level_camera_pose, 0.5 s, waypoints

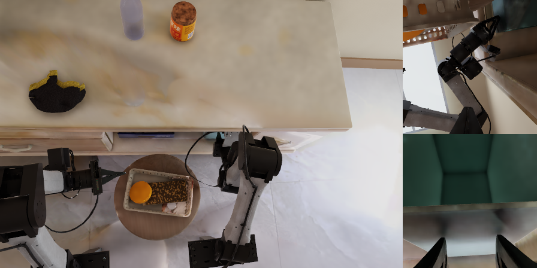R 242 1075 296, -3 54 84, 100 1 4, 40. L -116 961 123, 95 23 20, -17 -16 97, 0. Camera 1211, 14 96 26, 99 -14 0
R560769324497554584600501504040 L471740281595523520483484597000

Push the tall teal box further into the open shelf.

R561768317498558581600500503040 L471740281595523520484483597000
